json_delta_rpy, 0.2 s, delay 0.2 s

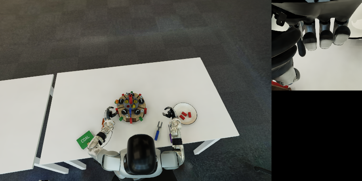R 367 -190 82, 41 74 -53, -84 53 9, 30, tips -13 -75 136, -14 -118 134, 2 -82 86, 16 -84 82, 28 -86 76. L 403 178 56, 66 -70 -27, 73 69 -3, 38, tips 14 72 137, 12 123 135, 17 82 84, 30 83 78, 44 87 71. Camera -136 10 1121, 56 0 -83, -2 -100 -2

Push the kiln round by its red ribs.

{"right": {"grip": 0.44}, "left": {"position": {"x": 3.1, "y": 1.2, "z": 0.1}, "rotation": {"roll": 0.1, "pitch": 0.0, "yaw": -0.5}, "grip": 0.46}}
